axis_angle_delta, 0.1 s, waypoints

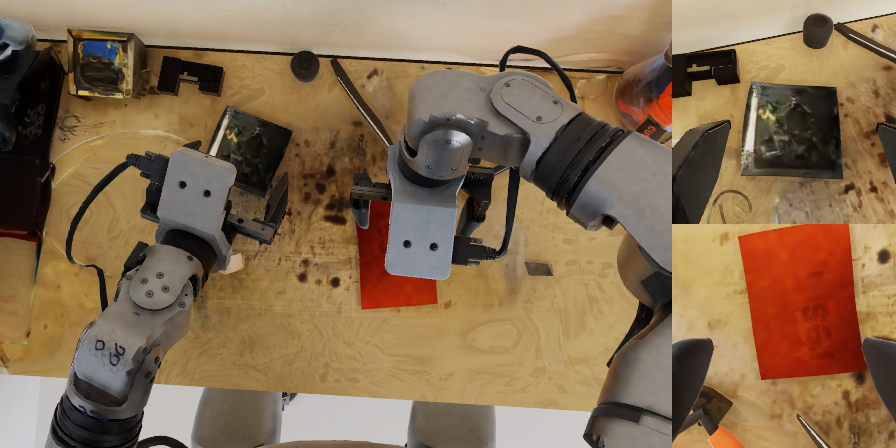R 204 -63 42, -42 3 -90, 11 99 -1, 82. L 257 97 50, 76 -29 -59, -34 -94 2, 82. Camera 158 -1 699, 7 1 -100, 0 -100 -1

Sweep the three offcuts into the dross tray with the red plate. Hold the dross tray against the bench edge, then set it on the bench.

right position: 0.7 0.6 0.4; rotation: 0.13 -0.56 0.82 3.3
left position: 0.4 0.0 0.1; rotation: 0.68 -0.69 0.25 0.3
